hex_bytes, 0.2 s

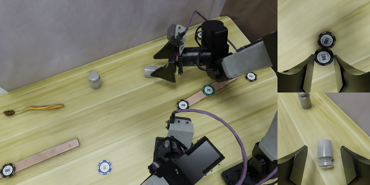R 55 639 406, -96 23 12, 14 6 99, 66. L 80 659 98, 4 87 49, 99 2 -13, 39. Camera 702, 0 90 43, 100 0 0

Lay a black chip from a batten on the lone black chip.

7C47FC8188068097F3416800800800800800800B4B
